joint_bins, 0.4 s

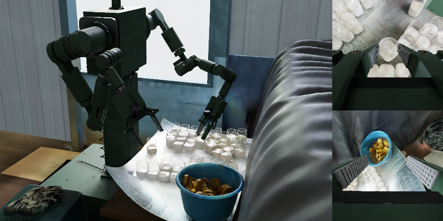R joints 111 -106 76 141 -23 -128 -145, 346 -419 323, 56 2 -83, -51 -78 -36, 85. L joints -124 -89 137 -64 -56 89 93, 385 152 107, -35 -39 -85, -75 66 0, 45. Camera 860 -1675 931, -32 88 -34, 94 34 0

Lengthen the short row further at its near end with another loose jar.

128 128 128 128 128 128 128 255 122 122 129 129 127 132 121 116
